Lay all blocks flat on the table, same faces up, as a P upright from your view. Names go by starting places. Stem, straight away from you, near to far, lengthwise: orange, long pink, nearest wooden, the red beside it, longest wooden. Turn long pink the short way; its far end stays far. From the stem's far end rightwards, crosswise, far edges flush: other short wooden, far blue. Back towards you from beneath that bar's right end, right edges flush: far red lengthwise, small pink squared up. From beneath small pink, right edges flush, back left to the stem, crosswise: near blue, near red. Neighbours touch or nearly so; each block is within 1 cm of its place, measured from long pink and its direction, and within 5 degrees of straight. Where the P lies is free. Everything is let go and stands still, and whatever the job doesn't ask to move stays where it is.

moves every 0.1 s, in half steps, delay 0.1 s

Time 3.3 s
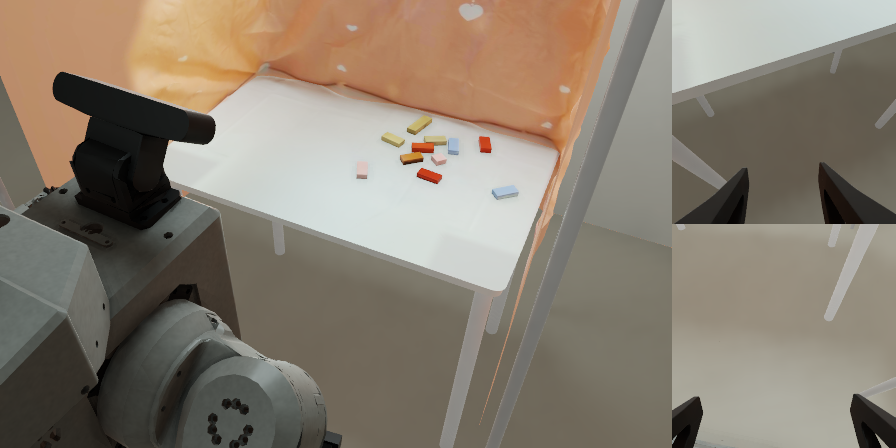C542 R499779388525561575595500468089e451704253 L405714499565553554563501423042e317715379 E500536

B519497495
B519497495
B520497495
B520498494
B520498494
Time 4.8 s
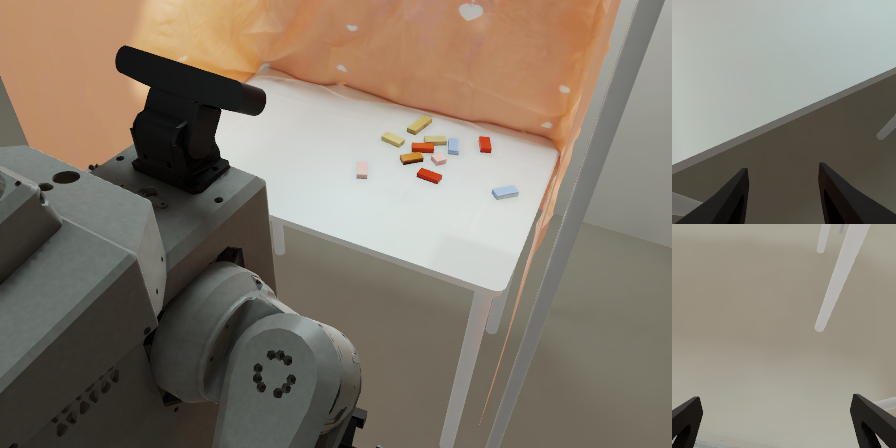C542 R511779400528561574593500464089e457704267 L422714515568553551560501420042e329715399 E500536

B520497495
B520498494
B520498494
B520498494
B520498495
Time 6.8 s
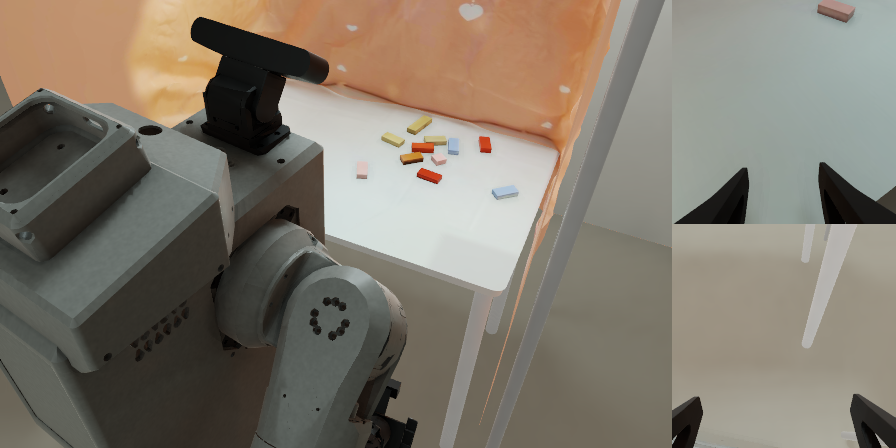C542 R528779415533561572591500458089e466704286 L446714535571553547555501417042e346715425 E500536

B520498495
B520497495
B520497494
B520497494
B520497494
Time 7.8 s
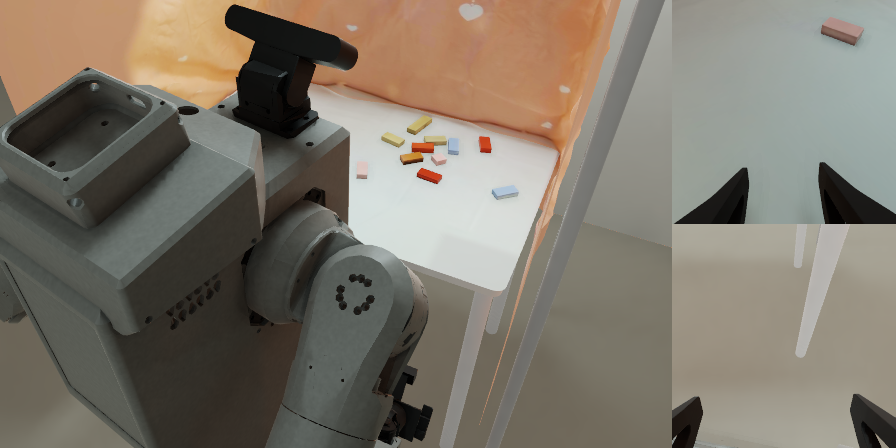C542 R536779422535561571590500456089e471704295 L458714545572553545553501415042e355715438 E500536

B520497494
B520497494
B520498494
B520498495
B520498495
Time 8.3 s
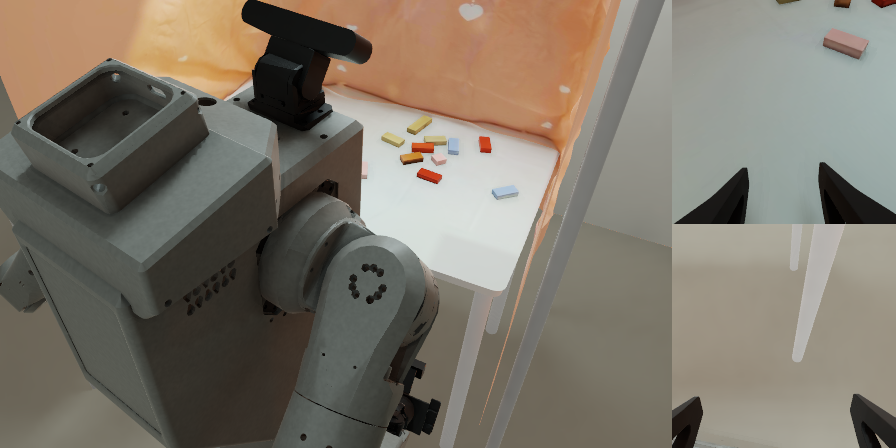C542 R541779426536561570589500455089e474704299 L465714550573553544551501414042e360715444 E500536

B520498495
B520497495
B520497494
B520497494
B519498494
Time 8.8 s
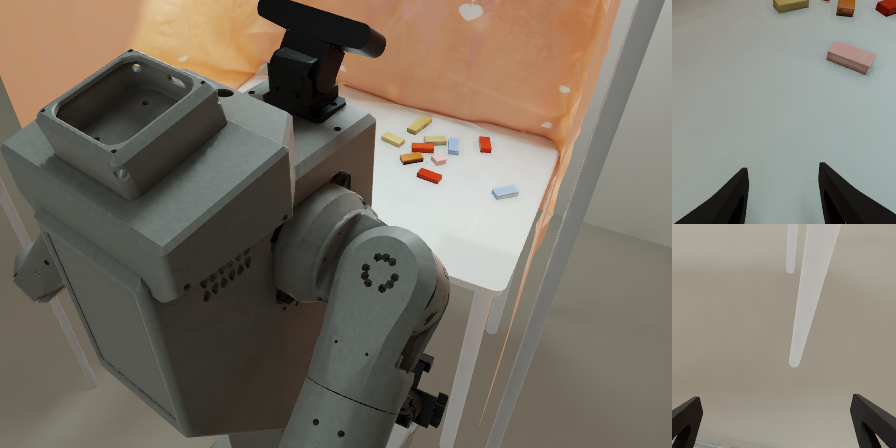C542 R545779429537561570588500453089e476704304 L471714554573553543550501414042e364715450 E500536

B519498494
B519498495
B520498495
B520497495
B520497495
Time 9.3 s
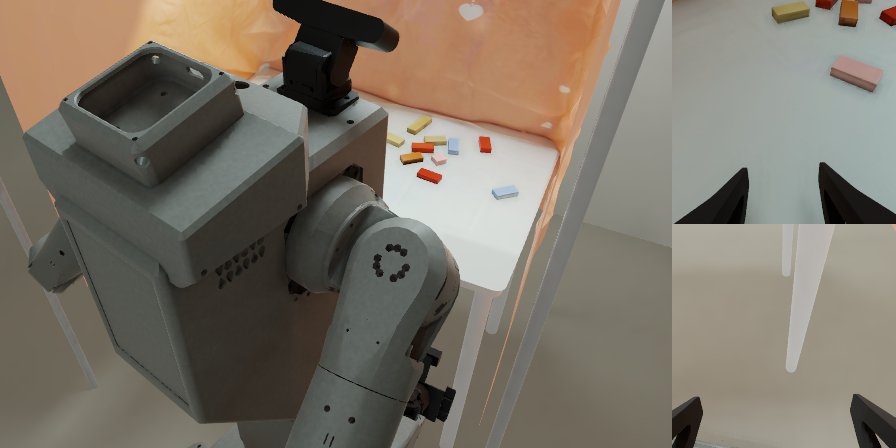C542 R550779432538561569588500452089e479704308 L477714559574553542549501413042e369715456 E500536

B520497494
B520498494
B520498494
B520498494
B520498495
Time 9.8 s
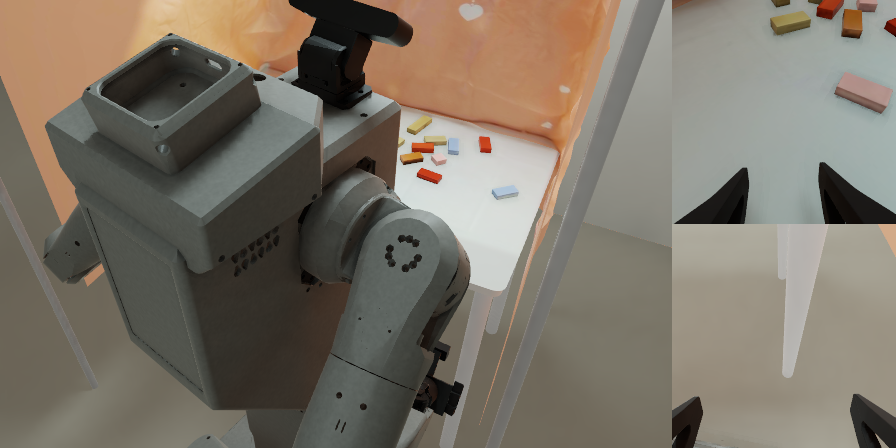C542 R555779436539561569587500451089e482704312 L484714563575553541548501412042e374715462 E500536

B520498495
B520498495
B520497495
B519497494
B514498496
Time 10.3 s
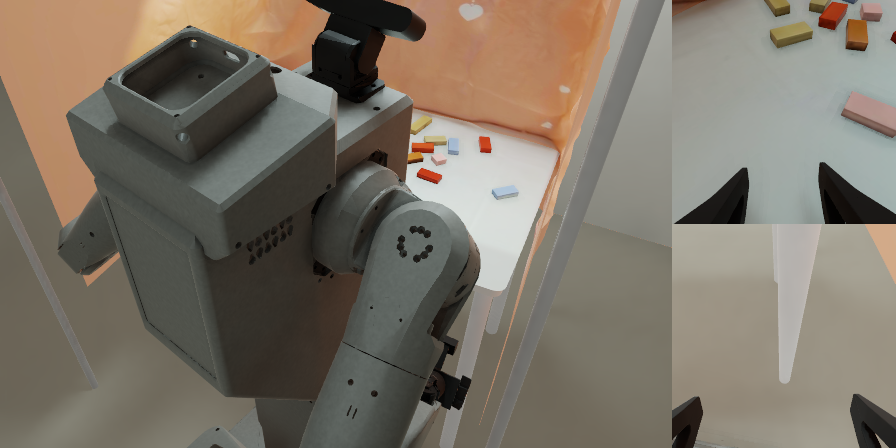C542 R559779439540561568586500450089e484704316 L490714567575553540547501411042e379715467 E500536

B510499498
B505499499
hold
hold
hold
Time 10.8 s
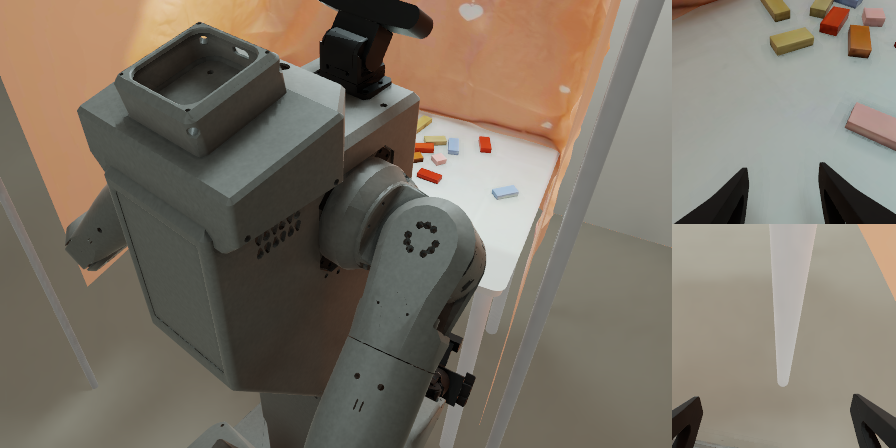C542 R561779440540561568586500449089e486704318 L492714569575553539546501411042e381715470 E504539

E610583
E610583
E577543
E520502
hold
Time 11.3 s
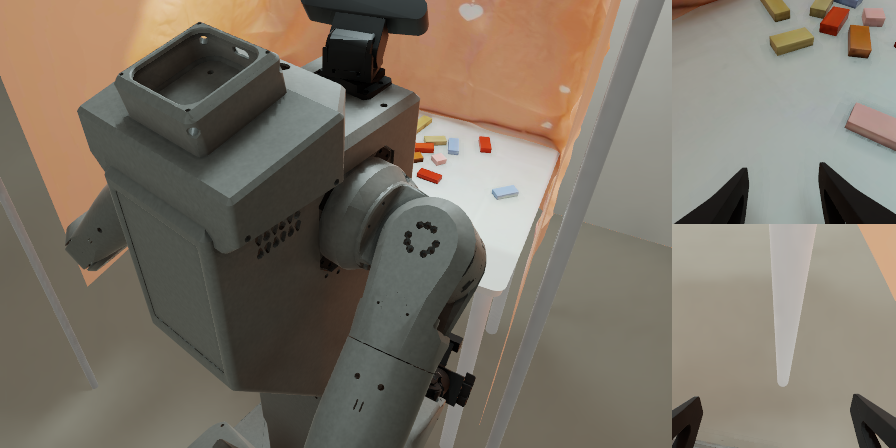C542 R561779440540561568586500449089e486704318 L492714569575553539546501411042e381714470 E522552

hold
L504500501498504501535
L509502501497508503535
L523502505497520510523
L537500509496532514505e463432614
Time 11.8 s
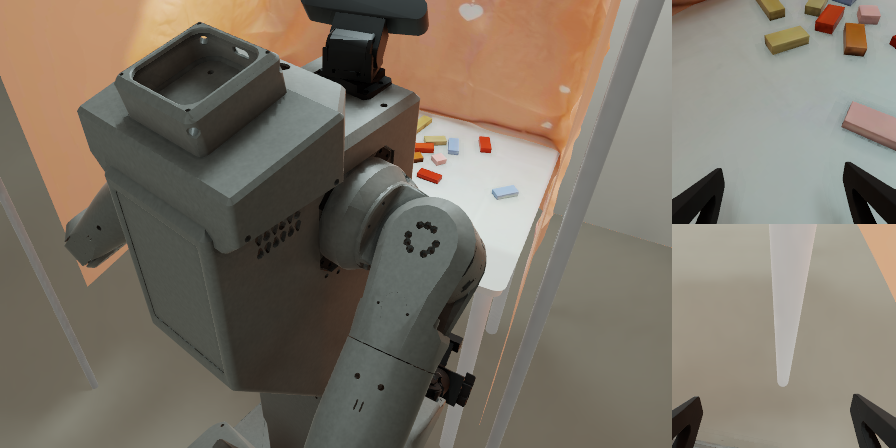C542 R561779440540561568586500449089e486704318 L494715568576555534541500409076e380711476 E522552

L551498514496548520500e460394668
L565500516496562527500e473362706
L585502520497578535500e501328751
L600504521499594540500e541308780
L610500532504608549500e588320789
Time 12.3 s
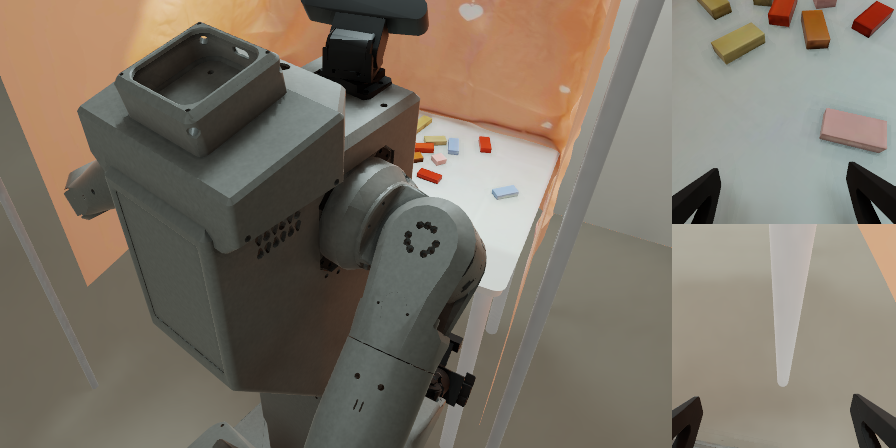C542 R561779440540561568586500449089e486704318 L505717567577563511514499401076e378700497 E522552

L615498541511622556500e642352785
L603498547513620557500e652370761
L593504549516618558500e661382743
L581502553518616559500e663388730
L577500558521618562500e677394721
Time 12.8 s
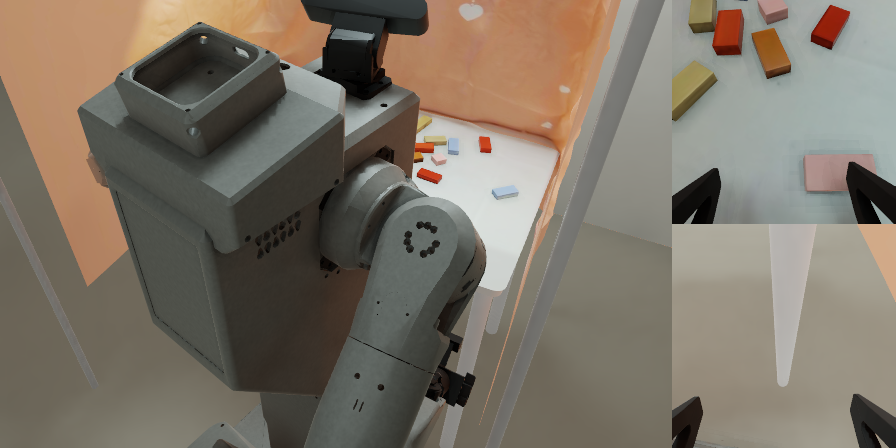C542 R561779440540561568586500449089e486704318 L518717566575566492490500400076e385695514 E522552

L579500564526624565500e696400716
L593500570535640572500e738404721
L611502576545658577500e781402723
L627502581558676582500e817396723
L646502587568692587500e850386721
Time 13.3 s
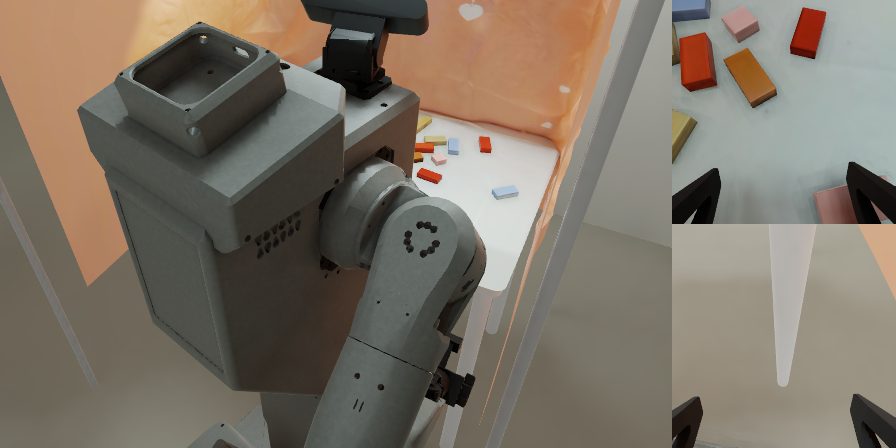C542 R561781440540562568586500449089e486703318 L526718566568570479468503405076e395693525 E522552

R501490504e497504499 L661506593580706587500e872382716
R501490502e496512493 L675516597592718589500e890382709
Re494520494 L680528599600722588500e894380700
R496516495e496520495 L684526600606726587500e894370689
R497514497e496520495 L677520604609722583500e883358680
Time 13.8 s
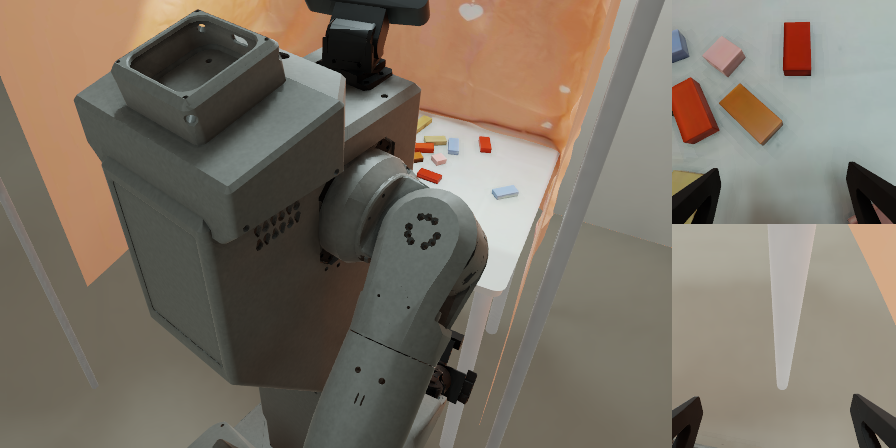C542 R561779440540561568586500449089e486701319 L535718566559575469445508417076e408689534 E522552

Re496520495 L673512610611718578500e871350669
Re494520494 L660508610609708577500e848344660
Re496520493 L648506610607696573500e830342649
Re496520495 L630504610602684571500e808348636
R499506498e496518495 L616498610599670568500e787354622
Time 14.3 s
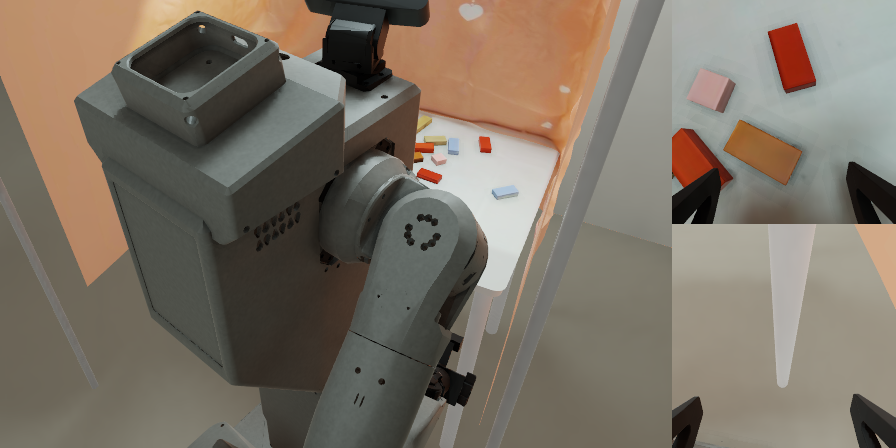C542 R561779440540561568586500449089e486702319 L544720566547580463426513434076e420686541 E522552

R499504498e496514495 L603490611593658563500e765360608
L589482611588644561500e742368595
L577476609583630556500e718376582
L565472605574614551500e691386570
L554468598566596545500e664398558
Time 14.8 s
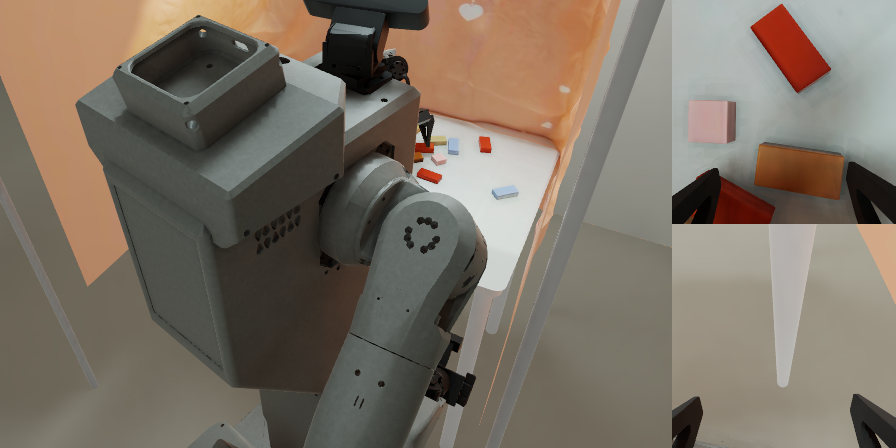C542 R561779440540561568586500449089e486702319 L553724569524591466406513468076e438679550 E522552

L543464589555578538500e634412547
R499504498 L533464578546560531500e603428537
R499504498 L528466562535542522500e575446527
R500504500 L521470542521524512500e546466518
R501504502 L516478516509506501500
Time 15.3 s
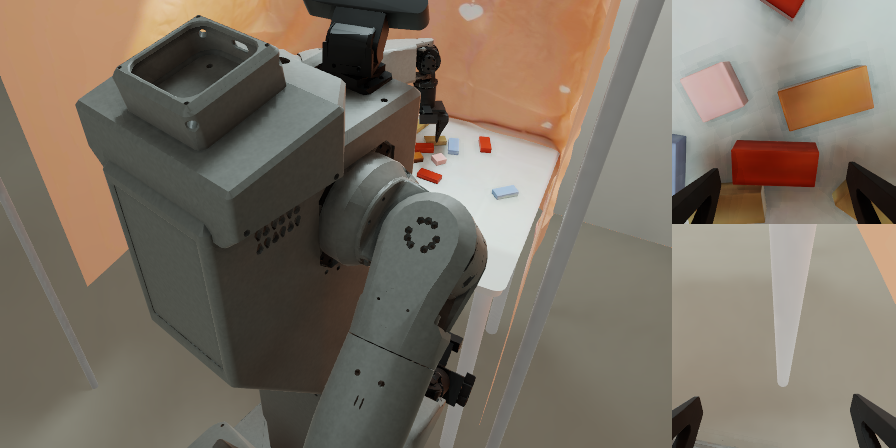C542 R561779440540561568586500449089e486702319 L557721578500599484400500502076e452670555 E522552

R501504502 L503498501
R500504500 L494512500
R500504500 L496512499
R500504500 L498508501
R501504502 L500504500
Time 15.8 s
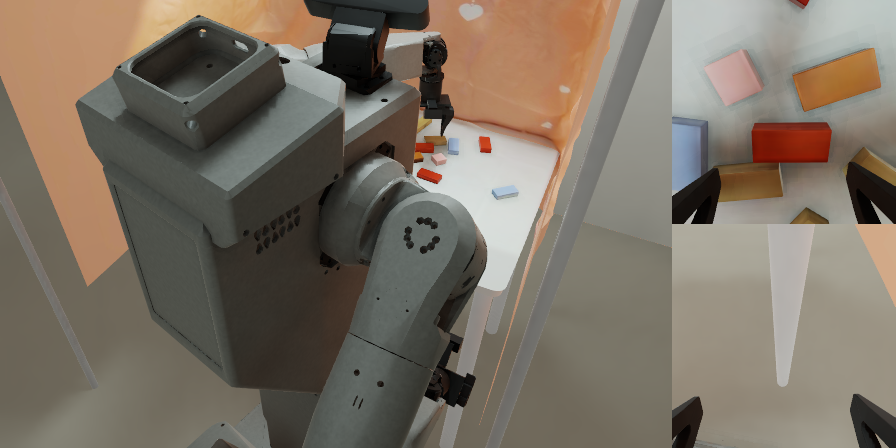C542 R561779440540561568586500449089e486702319 L559718579500599486400501504076e455668555 E522552

R500504500
R500504500 L500506500
R500504500 L500504500
R502504499 L500504500
R500504500 L498504501
R500504500 L492512503
R500504500 L488520502498502501500
R500504500 L489528499
R500504500 L495534498e494484506
R500504500 L499530496e495478510
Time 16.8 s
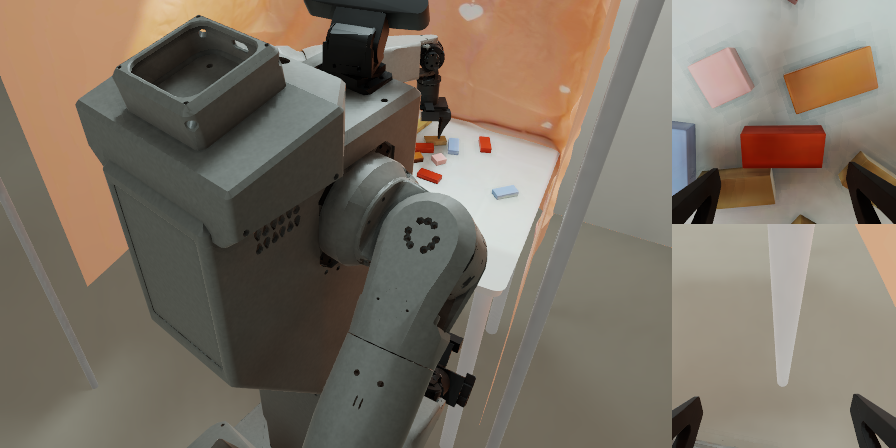C542 R561779440540561568586500449089e486702319 L557724578499599485400500504076e454668555 E522552

R500504500 L499514503
R500504500 L506494511
R500504500 L504504505
R500504500 L503510501e500484506
R500504500 L502512499e501480508
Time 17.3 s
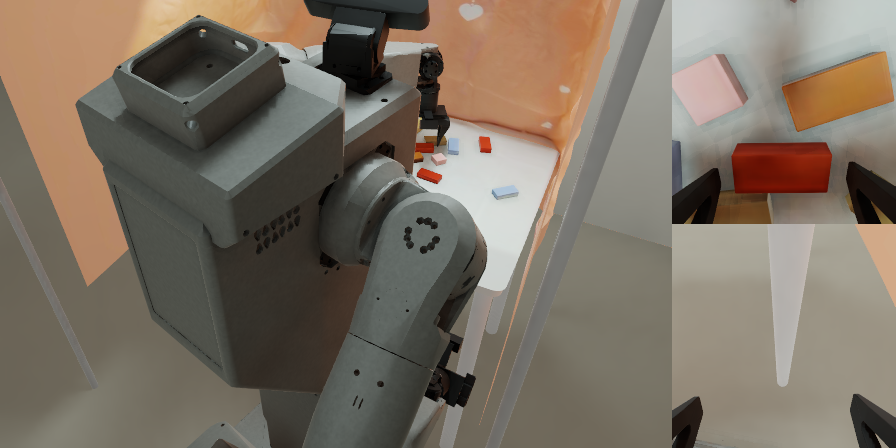C542 R561779440540561568586500449089e486702319 L557727578500599485400500504076e454665556 E522552

R500504500 L499504503
R500504500 L504496505
R500504500 L501502502502500499495
R500504500 L503502501500500500495
R500504500 L503502501500500500492
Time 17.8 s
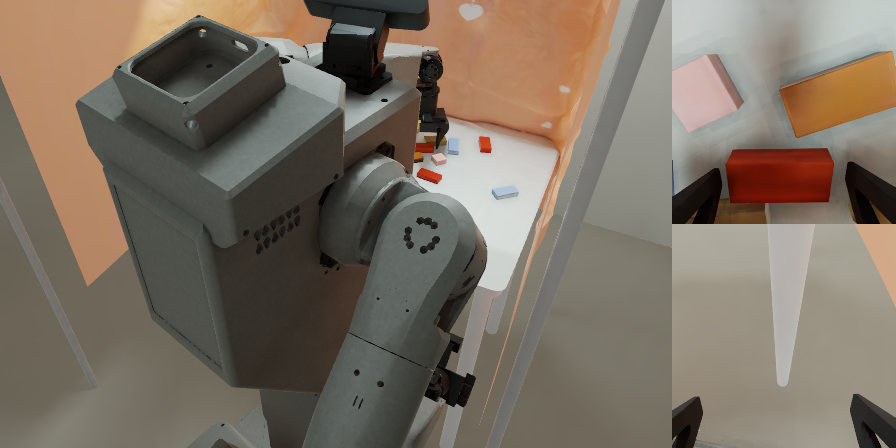C542 R561779440540561568586500449089e486702319 L557727578499599486400500504072e454663557 E522552

R500504500 L502502499500502500492
R500504500 L502502499499502498492
R500504500 L502502499499500498492
R500504500 L502504499500500500492
R500504500 L500504500500500500492
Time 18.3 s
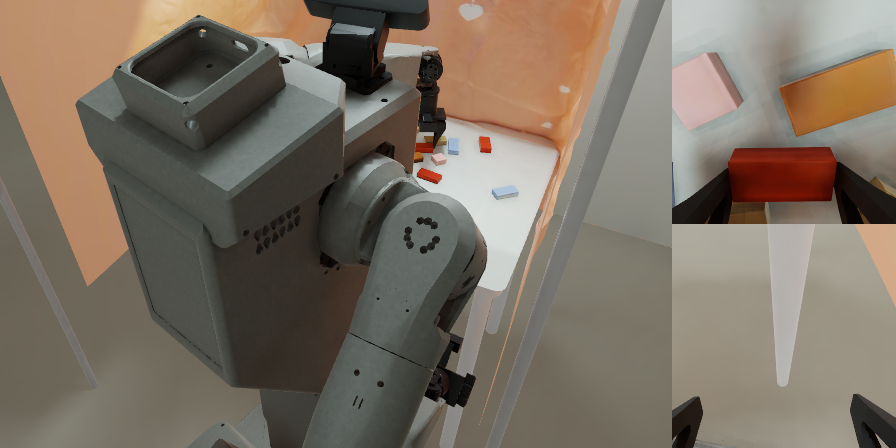C542 R561779440540561568586500449089e486702319 L557727579499599485400500505058e454663557 E522552

R500504500 L500504500500500500492
R500504500 L500504500500500500495
R500504500 L500504500500500500495
R500504500 L500490500500500500506
R500504500 L500478500
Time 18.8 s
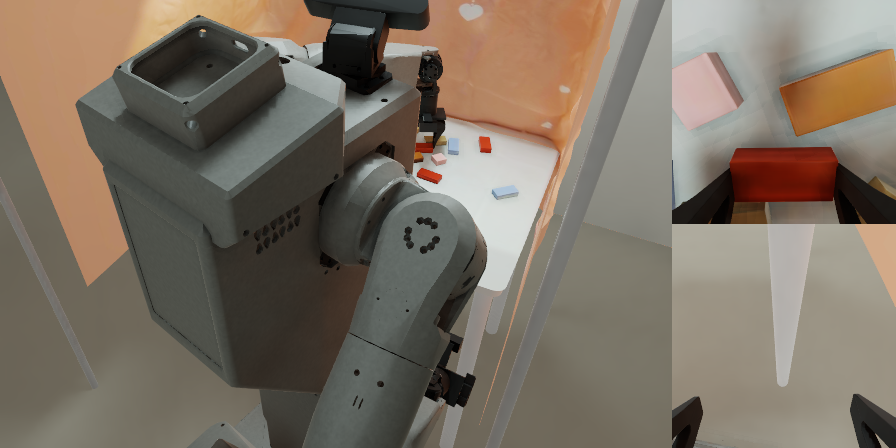C542 R561779440540561568586500449089e486702319 L557727579499599485400500505057e453662557 E522552

R500504500 L496466501500496500500e491470510
R500504500 L493452505502492499500e485460512
R500504500 L477450514504478499500
R500504500 L465460516501464497500
R500504500 L439482519500450500500
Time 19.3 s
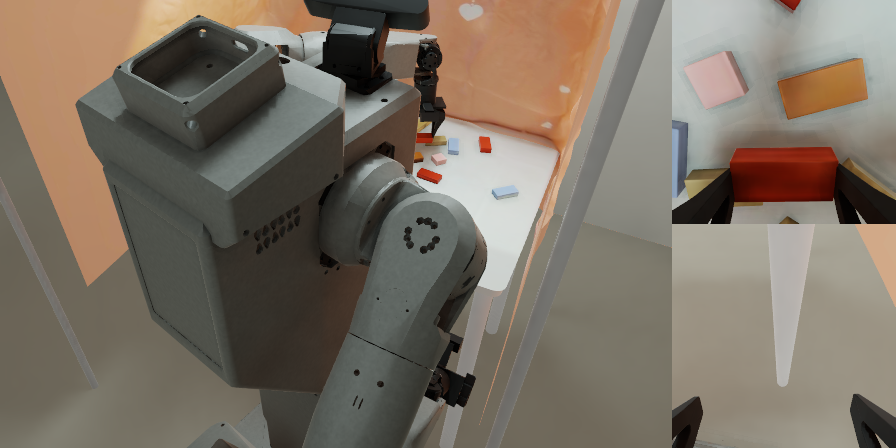C542 R561779440540561568586500449089e486702319 L554717579502599486400501491057e447657559 E522552

R500504500 L422498520501440502500
R500504500 L410508522501430502500
R500504500 L408510521498426501500
R500504500 L410508521498428501500
R500504500 L412510520501432502500
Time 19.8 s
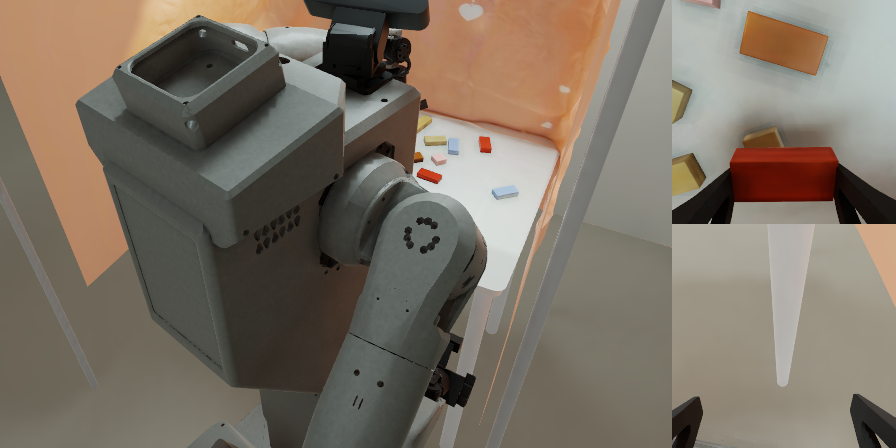C542 R561779440540561568586500449089e486702319 L535716584509599489423500436057e428655557 E522552

R500504500 L425514515501442502500
R500504500 L434518512498452501500
R500504500 L451518511498464501500
R500504500 L463518504500474500500
R500504500 L479514501500484500500
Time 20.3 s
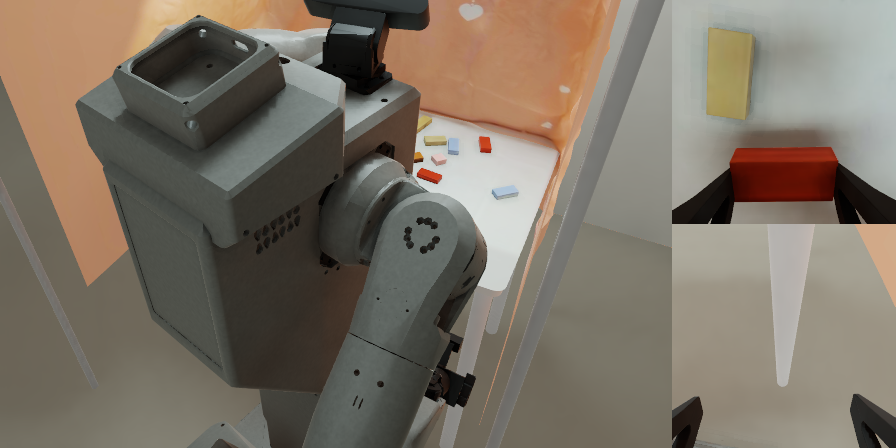C542 R561779440540561568586500449089e486702319 L521719588512599494454500411057e414655554 E522552

R500504500 L489512498498492501500
R500504500 L496508499
R500504500 L498504501
R500504500
R500504500
R500504500 L502504499
R500504500 L502504499
R500506500 L500504500
R500504500 L500504500
R500504500 L500504500
R500506500 L500504500
R500504500 L500504500
R500504500 L500504500
R500506500 L500504500
R500504500 L500504500
R500504500 L500514500
R500504500 L501524497500498500500
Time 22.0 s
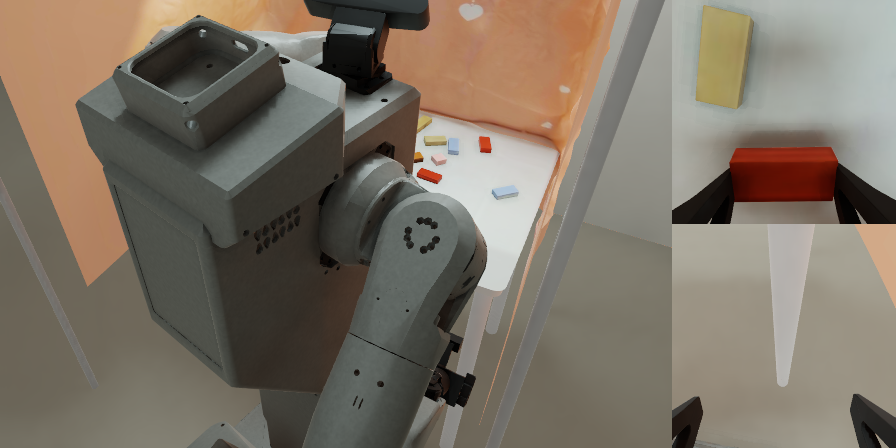C542 R561779440540561568586500449089e486702319 L520720587513599494457500410058e412655553 E522552

R500504500 L499534496
R500504500 L499538496
R500504500 L499532498
R500504500 L501526497
R500504500 L501518497
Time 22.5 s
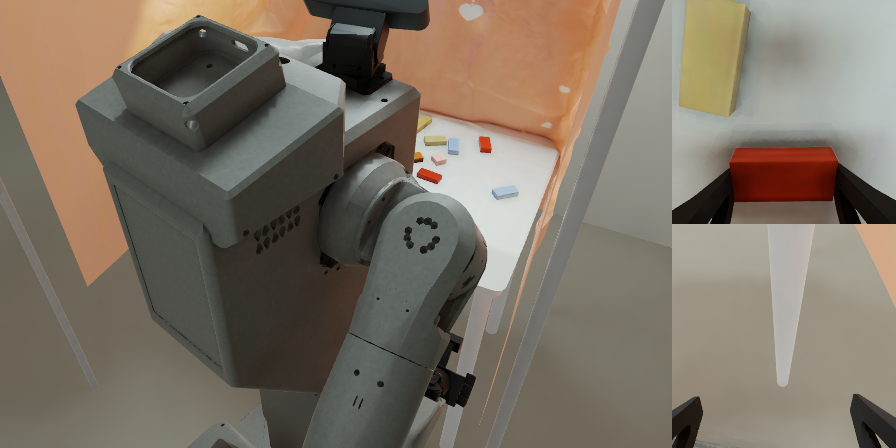C542 R561779440540561568586500449089e486702319 L520725587513599494458500409058e413657552 E522552

R500504500 L502516499
R500504500 L502510499500502500514
R500504500 L502508499500502500511
R500504500 L499506498500500500507
R500504500 L500504500
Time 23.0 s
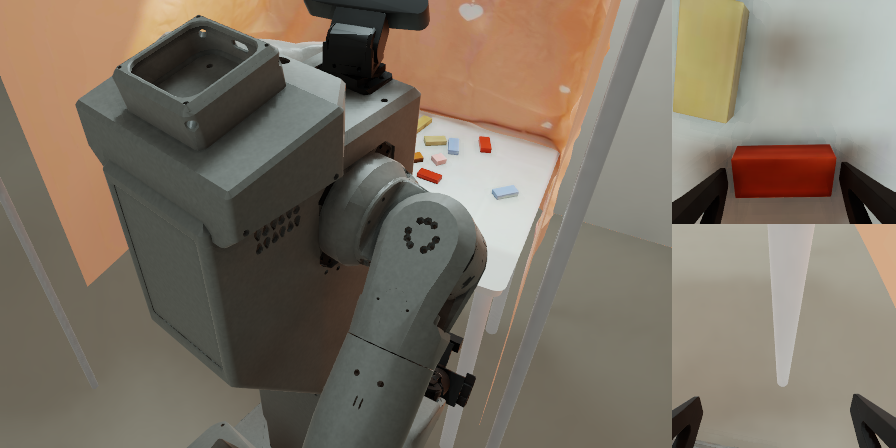C542 R561779440540561568586500449089e486702319 L520726587513599494458500409068e413657552 E522552

R500504500 L499506498
R500504500 L499506498
R500504500 L500504500
R500504500
R500504500 L500504500
R500506500
R500504500
R500504500 L500504500
R500504500
R500504500 L500504500
R500504500 L500504500
R500504500
R500504500 L500504500
R500504500 L500504500
R500504500 L500504500
R500504500 L500492500
R500504500 L500478500
R500504500 L505464502503502501500
R500504500 L514456504503506503500
R500504500 L535462509506512506500
R500504500 L555470511507518508500
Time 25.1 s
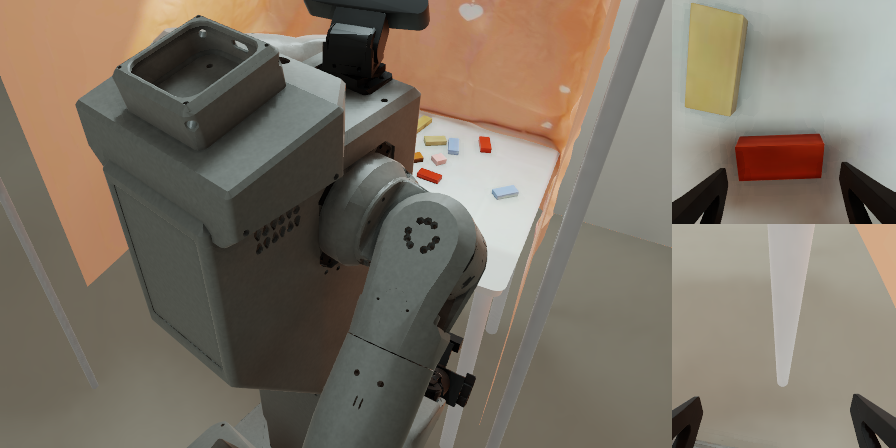C542 R561779440540561568586500449089e486702319 L521719588509599494455499411068e417656554 E522552

R500504500 L575490504507524508500
R500504500 L582500504508528510500
R500504500 L566510503507522508495
R500504500 L554510503506516504495
R500504500 L528508503503510503492
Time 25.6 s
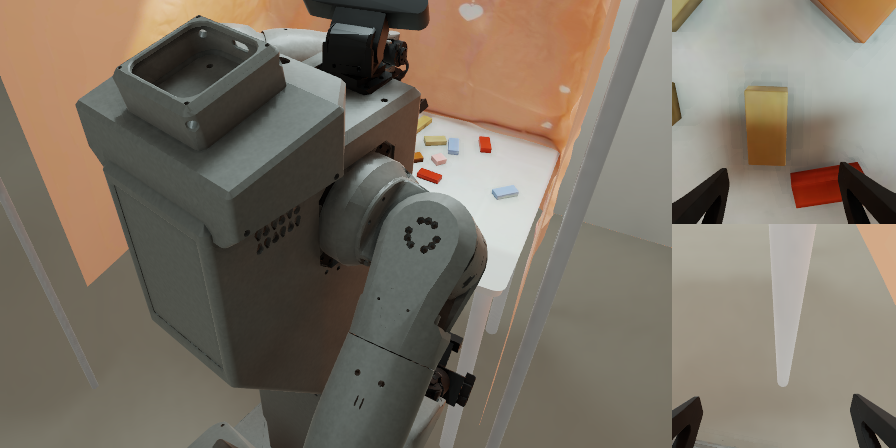C542 R561779440540561568586500449089e486702319 L537719587502600498439500421063e431655558 E522552

R500504500 L513508506503504503492
R500504500 L504504505503502501492
R500504500 L501504504502500499492
R500504500 L499504503500500500493
R500504500 L499504503
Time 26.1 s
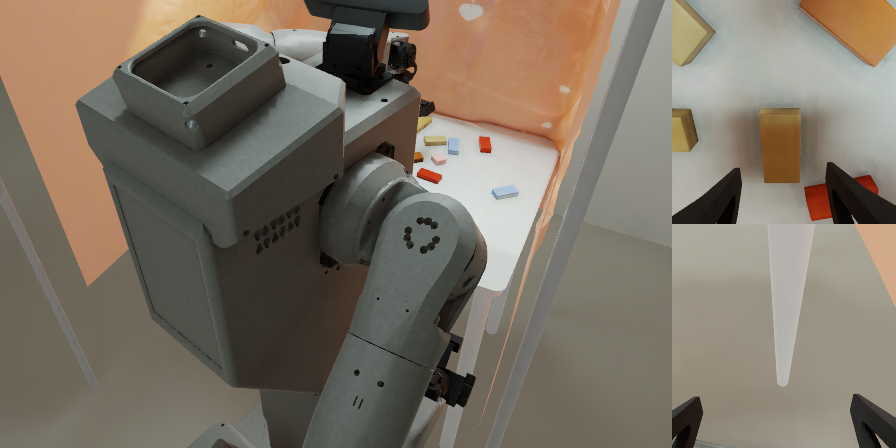C542 R561779440540561568586500449089e486702319 L539720588500600499437500422050e435655558 E522552

R500504500 L499504503
R500504500 L499504503
R500504500
R500504500
R500504500
R500504500
R500504500
R500504500
R500504500
R500504500 L500514500
R500504500 L499526498500498500500
R500504500 L499536498
R500504500 L499542496
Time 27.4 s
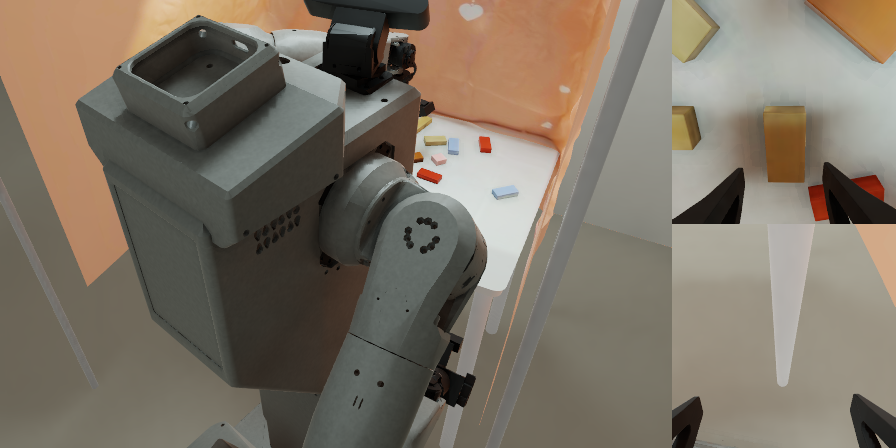C542 R561779440540561568586500449089e486702319 L539722589501600500438501422047e435656558 E522552

R500506500 L499538496
R500504500 L501532496
L501522497
L501518497
R500504500 L501512497500500500495
